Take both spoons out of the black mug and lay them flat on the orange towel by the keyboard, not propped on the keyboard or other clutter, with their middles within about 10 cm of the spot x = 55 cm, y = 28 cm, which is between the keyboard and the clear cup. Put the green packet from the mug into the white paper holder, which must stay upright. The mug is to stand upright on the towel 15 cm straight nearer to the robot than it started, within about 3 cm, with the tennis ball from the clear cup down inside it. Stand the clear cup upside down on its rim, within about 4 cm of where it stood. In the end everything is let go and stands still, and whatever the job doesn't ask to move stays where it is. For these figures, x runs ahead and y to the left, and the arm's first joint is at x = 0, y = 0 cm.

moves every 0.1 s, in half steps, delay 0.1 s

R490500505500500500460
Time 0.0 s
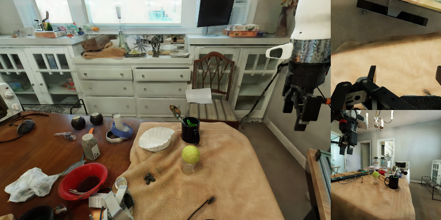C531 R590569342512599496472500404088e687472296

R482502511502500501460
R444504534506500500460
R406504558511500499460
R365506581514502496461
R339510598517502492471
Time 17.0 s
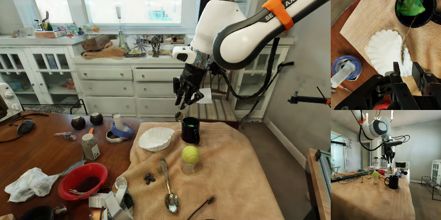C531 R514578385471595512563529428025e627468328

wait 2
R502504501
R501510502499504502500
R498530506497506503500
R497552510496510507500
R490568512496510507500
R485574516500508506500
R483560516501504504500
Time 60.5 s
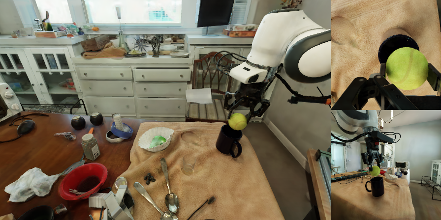C531 R567588374492599510594511468061e655463310

R489564509
R489560507
R490554505
R493538504
R493524504
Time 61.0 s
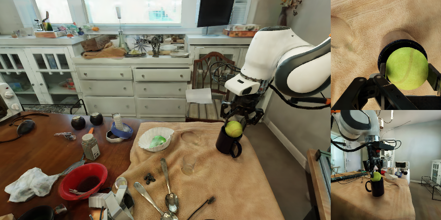C531 R566598375493599510594510468061e647463316

R495512503
R495504503
R495500503501502502514
R495498503501502502513
R495498503501502502513
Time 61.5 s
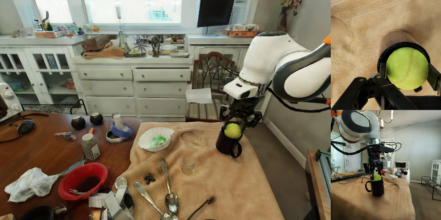C531 R566601375493599509594510468064e645463318

R496500501501502502507
hold
hold
hold
R503502497
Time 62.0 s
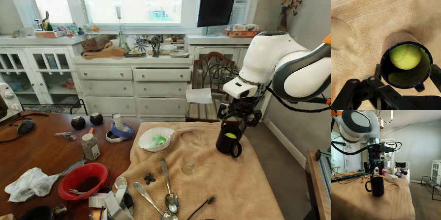C531 R565600376492599510594511468073e645463318

R503502497
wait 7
R501490498
R501484498
R487468486504500499500
R473452473507500498500
R434458443515500492508
R401470419521500485508
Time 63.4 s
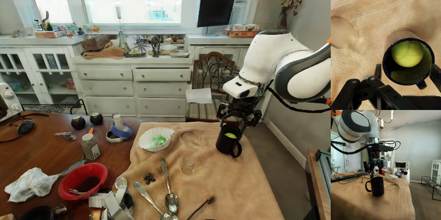C531 R563598374491599513594513468074e645463317

R373492402528500481506
R355514399532502478500
R349544405542504471500
R346566415550506465500
R349582426557506463500
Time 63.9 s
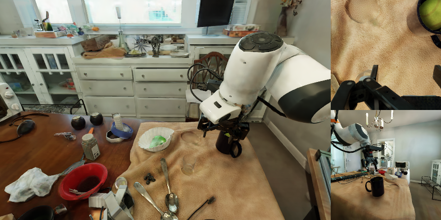C531 R542597355500594535596510473081e634466316

R353592433561508464500
R384580455548508472500
R414562474533508479500
R446536499520508487500
R468508516513508491500
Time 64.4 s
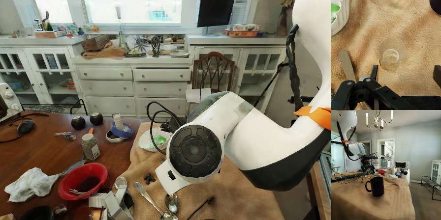C531 R522612342515577561597501475081e602481322

R484490518508506494500
R492482514507506496500
R497482510506504495500
R500484506506504495500
R501490504504502495500
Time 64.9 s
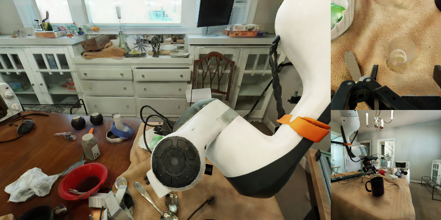C531 R519611344517576563596501473081e598484322

R502494501
hold
hold
hold
hold
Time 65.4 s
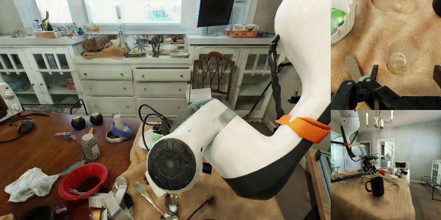C531 R519610344518574564596500472081e597485322

hold
hold
hold
hold
R501504502
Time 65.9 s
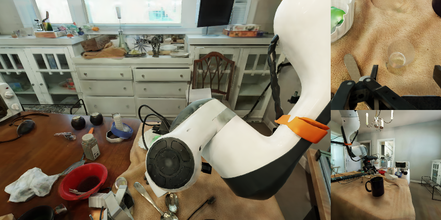C531 R520610344519575564596499472081e597485322

R500506506
R503522518
R506536529
R508550538
R506558543
R503558540498496506500
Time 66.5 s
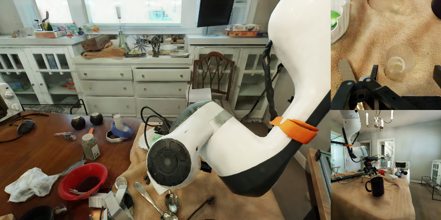C531 R522615349522574564596497471081e596486323

R502554536498496506500
R501540525498498508500
R499528516500498508500
R496518507500498508500
R495512503499498510500
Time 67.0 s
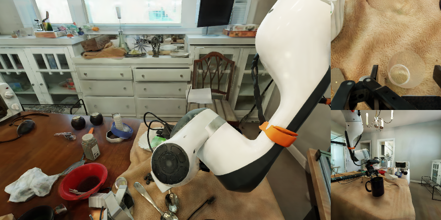C531 R523621354523573564596496471081e593489325

R493510502499498510460
R493508502499498510460
R495508503498498508460
R496508501498498508460
R499508502498498508460
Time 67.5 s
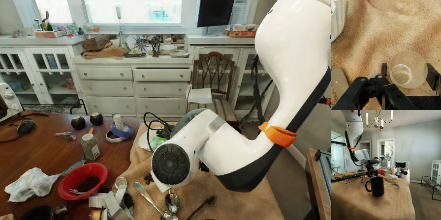C531 R522621354521574564596497471054e593489325

R502506501498498506460
R502504499499498504460
R502504499498500501460
R502504499
R502504499
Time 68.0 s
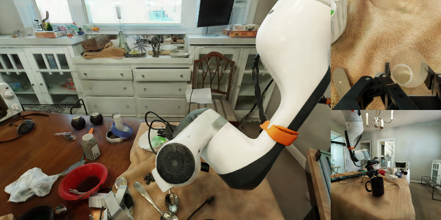C531 R522622354519574564596500472049e594489326

R502502499
R502502499
R502502499
R502502499
R502502499
R502502499
R502498499
R502492499
R503478497491500502490
R503462497482500505490
R501456496455500512490
R501450496434498518490
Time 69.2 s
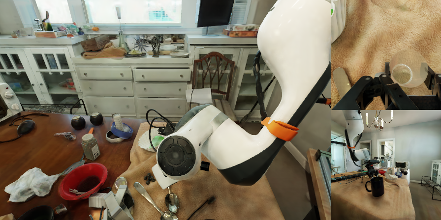C531 R522621353518579559596500471049e596487328

R502448501420498524490
R505448506413496526490
R508458502410496528490
R505470497410494530490
R503482490409494532490
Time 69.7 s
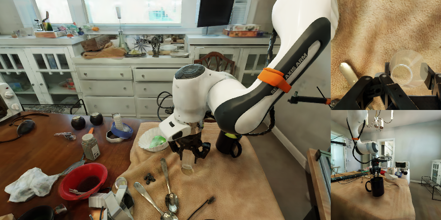C531 R521617353504600507595498469049e611479339

R498492487407494533490
R489502482407492533490
R481510480407492533490
R476518476421490527490
R468520476435492522490
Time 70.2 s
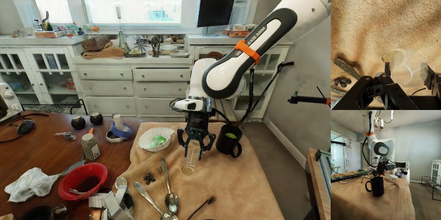C531 R525617354486588455595499468049e622484358

R466514475458492517490
R467506471472490510490
R473492473483490508490
R478482477488490505490
R484480483493490504490
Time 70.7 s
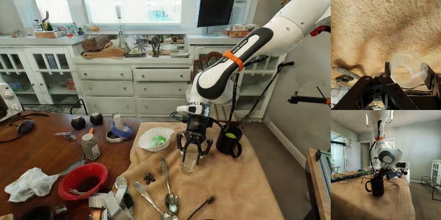C531 R523622353479576439595499467049e624495371

R487480486493490502490
R491482487493490502490
R491484487493490502490
R493486488493490502490
R495492490496494501490
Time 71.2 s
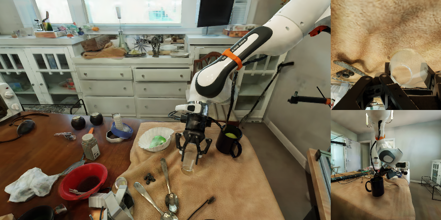C531 R522620352480575437595500470049e624495371

R496498493
R497504495
R501506498
R502506501
R503504503
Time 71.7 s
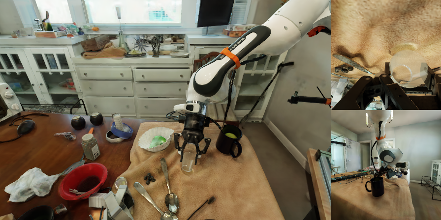C531 R521619351481573435596500472049e623496371

R503502505
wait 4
R500502500
R502504501
R502514501
R500522500
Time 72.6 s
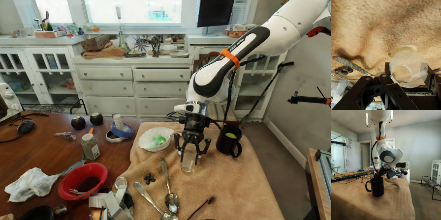C531 R521620351481574435596500472049e623496372

R500522500
R496520501
R493514502
R493510502
R493508502501500502533
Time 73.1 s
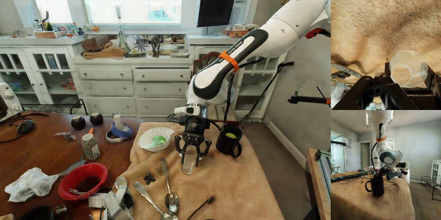C531 R522622351482574435596499472049e622497372

R493506502501500502533
R495506503501500502533
R495506503502500501525
R498504501506500500516
R499502502511500499506
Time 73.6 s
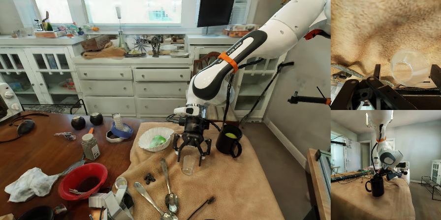C531 R521623351481573435596500472078e622497372

R502494501528500491500
R506488500544502486500
R515482498568502476500
R523474500584502471500
R528470504599502469500
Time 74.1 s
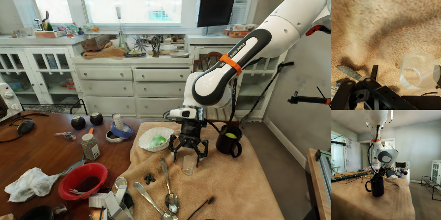C531 R518625351485585450596501473081e617494365

R529464509605504469500
R528464512609506472500
R526466516608508474500
R525476520607510475500
R526484524606510473500
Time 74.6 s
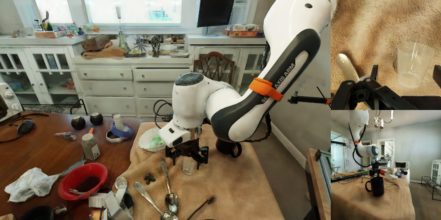C531 R520623350506598520597499477081e604483334

R518492530599510475500
R506498529594510480500
R500506529569510487500
R498508529548510491500
R498504529528510496500
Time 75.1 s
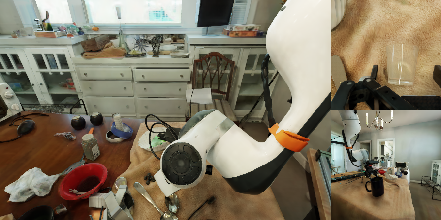C531 R522623350517575563597498476081e594487319

R499494531517510499500
R503488526512510501500
R506484521510508501500
R508484515508508500500
R511486514508508500500
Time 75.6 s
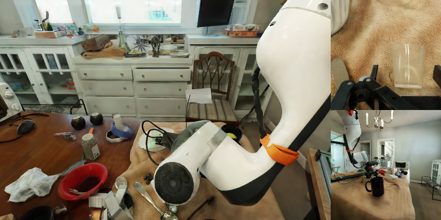C531 R521624353519570569597499474081e590491317

R508490509506506502500
R507494504
R504496501
R502498501
hold
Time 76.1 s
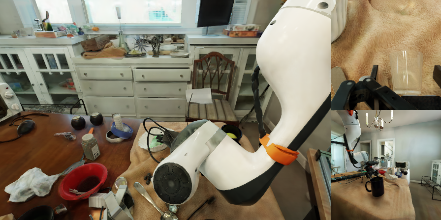C531 R522623354521569570596500472081e590491317

hold
R502498499500500500460
R502498499500500500460
R502498499500500500460
R502498501500500500460
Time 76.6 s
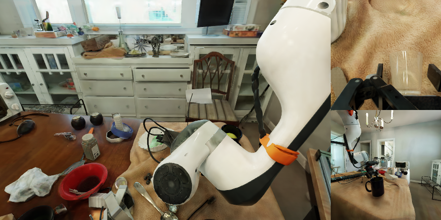C531 R522623354521568570596500472063e590491317

R502498501500500500460
R502498501500500500460
R502494501500500500460
R502488501498500499460
R502474499491500502460
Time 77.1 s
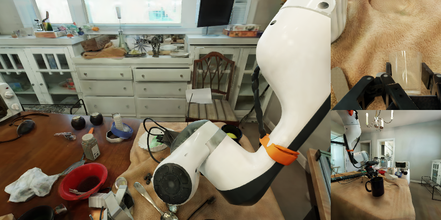C531 R522623354521568570596500472046e591491318

R501460498482500505490
R503456497455500512490
R506460493430498517490
R509464497409498525490
R511464499402498529490
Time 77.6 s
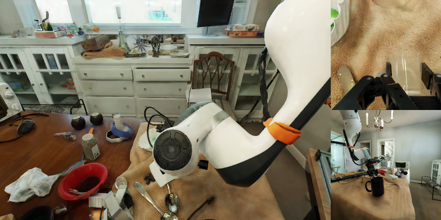C531 R521618353517585550595499470046e598484323

R511468497399496533490
R506474493400496535490
R501484490401496538490
R494490492405498541490
R488496497405498541490
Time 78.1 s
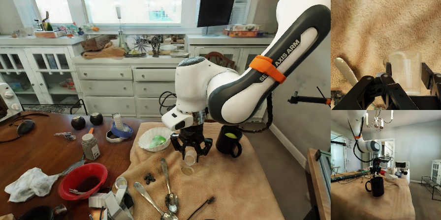C531 R523614351502599486595494470046e613478338

R483500501406500541490
R480506503407500539490
R472508504407500539490
R465516506423500534490
R460524509441502529490
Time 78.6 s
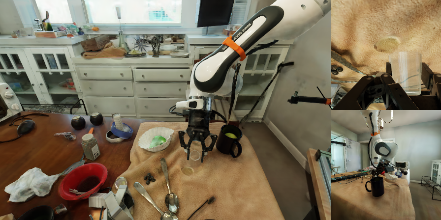C531 R526615350486576437596495473046e618485356

R460522509462502522490
R461514505478502517490
R467500507488502513490
R472490509494502513490
R478488512497502512490
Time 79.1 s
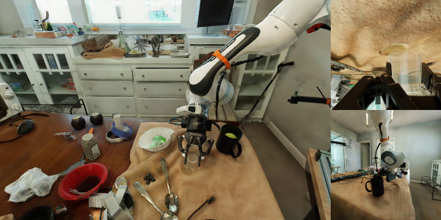C531 R523620349482565426596496473046e618494367

R481488515497502510490
R485490516497504510490
R489494516496502507490
R495498511496502505490
R496500505
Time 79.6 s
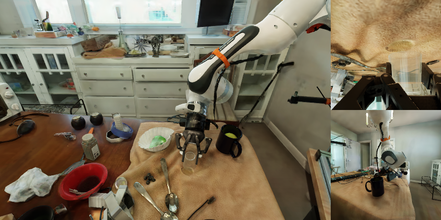C531 R522618350479564426596499472046e618495368

hold
R497502497
R499500496
hold
hold
